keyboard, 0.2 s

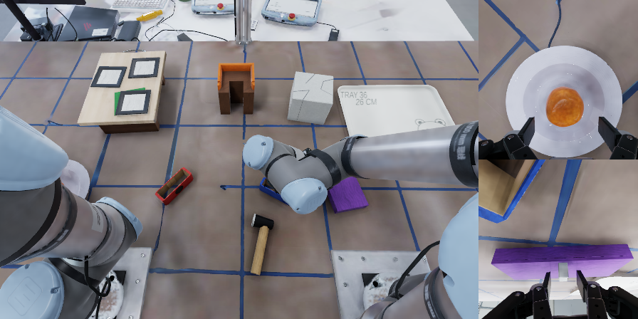R 257 673 324, 73 67 14, -20 0 98, 36. L -570 621 285, 0 100 0, 72 0 70, 82. Camera 725, -1 87 49, 100 1 0

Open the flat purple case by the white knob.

R> d2 f1 x1
